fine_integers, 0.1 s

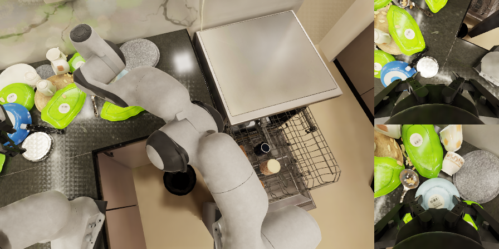R 600 284 87, 17 10 -98, 70 -71 5, 85. L 244 518 185, 1 0 -100, -75 -66 -1, 85. Camera 100 -106 901, 33 2 -94, 7 -100 0
59993,28372,8719,-28666,-11784,-2999,8498,24428,51756,18498,-28634,12915,-197,8497

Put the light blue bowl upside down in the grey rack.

60116,28447,8341,-28696,-11792,-3056,8500,24409,51738,18503,-28629,12929,-212,8500
